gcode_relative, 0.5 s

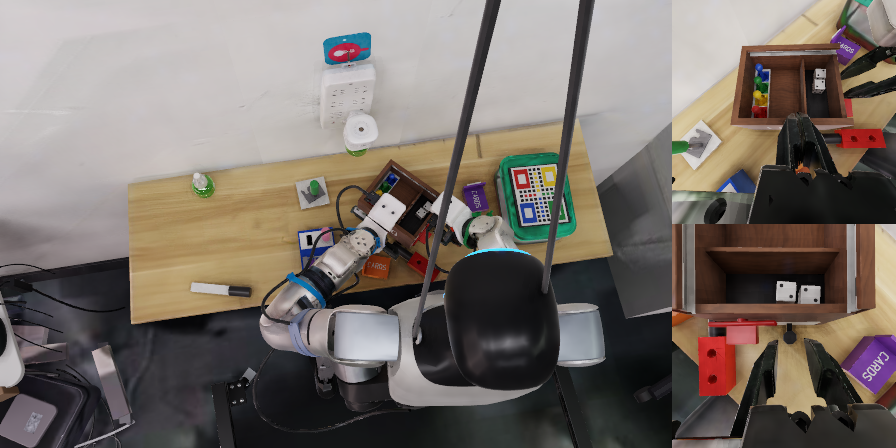R 254 -40 34, 31 41 -86, 79 -61 0, 26. L 255 70 86, 57 -46 -68, -63 -78 0, 0. Camera -71 178 1220, 27 0 -96, 0 -100 0

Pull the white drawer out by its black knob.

T1 G91 G1 X2.5 Y3.8 Z-7.7 A0.0 B0.0 C0.0 S27.0
